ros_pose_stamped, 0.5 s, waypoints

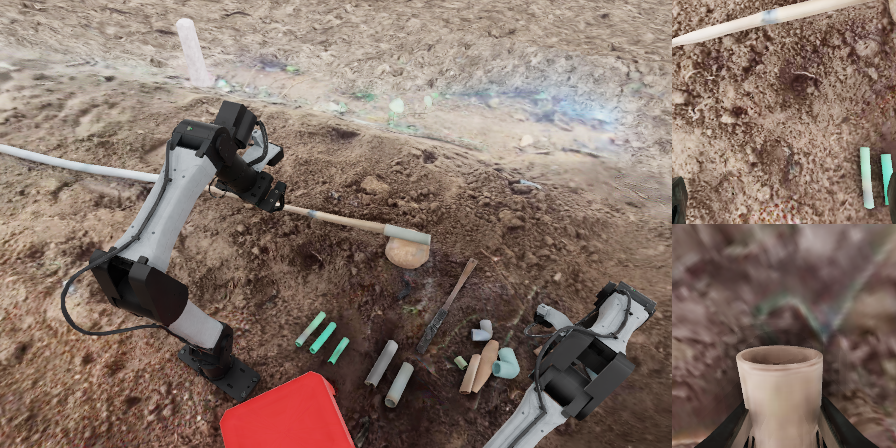R 433 -381 361, -19 23 -96, 86 -42 -27, 32. L 278 313 670, 45 1 -89, 2 -100 -1, 98. Camera -143 -142 1254, 56 35 -75, 53 -85 0
right_pose: {position: {x: 0.4326, y: -0.3814, z: 0.3607}, orientation: {x: -0.843, y: -0.517, z: 0.023, w: 0.148}}
right_gripper: {position: 0.0317}
left_pose: {position: {x: 0.2784, y: 0.3129, z: 0.6705}, orientation: {x: -0.973, y: -0.009, z: -0.230, w: 0.005}}
left_gripper: {position: 0.0979}

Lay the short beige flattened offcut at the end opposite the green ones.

right_pose: {position: {x: 0.4462, y: -0.3856, z: 0.3900}, orientation: {x: -0.846, y: -0.517, z: 0.013, w: 0.132}}
right_gripper: {position: 0.0252}
left_pose: {position: {x: 0.2784, y: 0.3126, z: 0.6708}, orientation: {x: -0.973, y: -0.009, z: -0.231, w: 0.004}}
left_gripper: {position: 0.0982}
